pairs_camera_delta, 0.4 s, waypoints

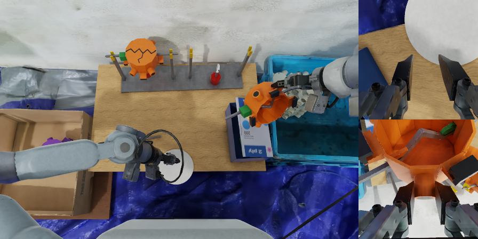R 280 -96 717, -42 0 91, -90 3 -42, 23. L -16 153 944, 50 26 83, -83 -12 54, 31. Camera 1184, -2 -28 -96

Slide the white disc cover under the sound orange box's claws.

R: position x=+0 y=+0 z=+0 rotation rx=+0.0 ry=+0.1 rz=+0.1 grip=-23 | L: position x=-63 y=+58 z=+17 rotation rx=-8.1 ry=+17.7 rz=-27.5 grip=-1
